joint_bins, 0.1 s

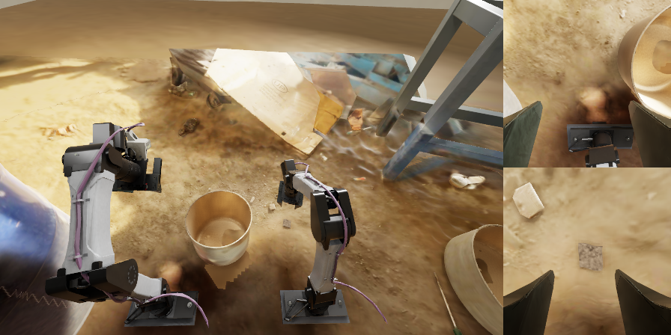R joints 8 112 78 -41 10 22, 386 -218 106, 27 -13 -95, -26 -96 5, 60. L joints 11 86 111 -86 6 10, 278 305 389, 49 0 -87, -1 -100 0, 87. Camera -104 -23 923, 66 -2 -75, -1 -100 2

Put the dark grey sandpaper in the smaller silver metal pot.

128 131 124 129 129 129 175 128 128 128 128 128 128 255
